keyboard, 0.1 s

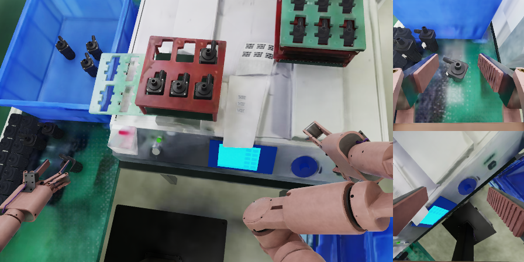R 239 620 157, 5 96 29, 62 19 -76, 81. L -453 754 171, 5 63 77, 100 0 -6, 60. Camera 875, -7 94 33, 100 7 0

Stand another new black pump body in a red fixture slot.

L> a1 f1 s1
